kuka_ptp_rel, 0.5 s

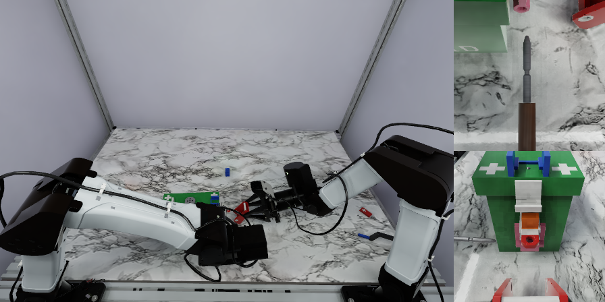R joints 36 108 37 35 -53 -28, 231 -68 63, -6 94 -35, 100 6 0, 37. L joints -84 116 84 -51 -25 -86, 110 4 54, 44 -7 -90, 3 -100 9, 9. Camera -175 -1 643, 76 0 -65, 1 -100 1

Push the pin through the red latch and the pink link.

R: GRIP(0.0)
L: PTP_REL {A1 -0.75, A2 1.45, A3 0.13, A4 -0.37, A5 -1.50, A6 -1.40}
L: GRIP(0.0)
